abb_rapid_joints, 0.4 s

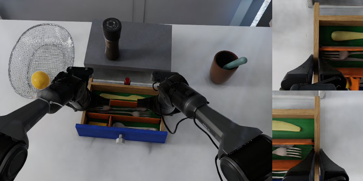R joints 34 118 -84 -6 51 38, 385 -90 51, 19 -2 -98, -6 -100 0, 9. L joints -24 113 -74 4 41 -24, 398 154 47, 25 -2 -97, -6 -100 1, 9. Camera 5 7 861, 49 -1 -87, 2 -100 3
T_ROB_R: MoveAbsJ [33.6,118.4,-83.8,-6.0,50.7,38.0], vmax, fine, tool0;
T_ROB_R: g_MoveTo 9.0;
T_ROB_L: MoveAbsJ [-24.2,113.2,-73.6,3.5,40.5,-24.2], vmax, fine, tool0;
T_ROB_L: g_MoveTo 8.9;

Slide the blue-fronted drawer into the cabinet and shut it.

T_ROB_R: MoveAbsJ [33.2,117.7,-84.6,-5.5,50.9,37.3], vmax, fine, tool0;
T_ROB_R: g_MoveTo 0.0;
T_ROB_L: MoveAbsJ [-24.2,111.7,-74.4,4.1,41.2,-24.4], vmax, fine, tool0;
T_ROB_L: g_MoveTo 0.0;
